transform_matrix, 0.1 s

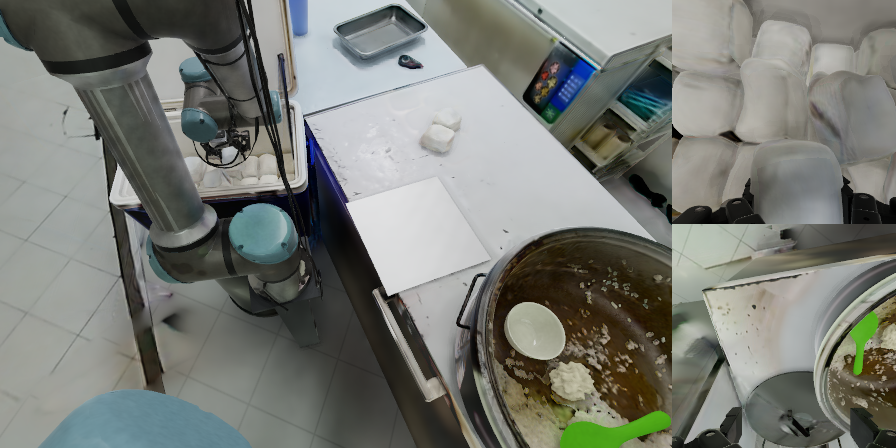R 378 -370 684, 48 -2 -88, 1 100 -2, 88. L -85 730 213, 0 0 -100, -100 5 0, 60. Camera 62 2 1009, 12 47 -88, 97 -24 0
right matrix: -0.878 0.005 0.479 0.378 -0.004 1.000 -0.019 -0.370 -0.479 -0.019 -0.878 0.684; gripper: 0.088
left matrix: -0.051 -0.999 -0.002 -0.085 -0.999 0.051 0.002 0.730 -0.002 0.002 -1.000 0.213; gripper: 0.060

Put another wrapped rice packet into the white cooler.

left matrix: -0.051 -0.999 -0.001 -0.085 -0.999 0.051 -0.004 0.728 0.004 0.001 -1.000 0.208; gripper: 0.087
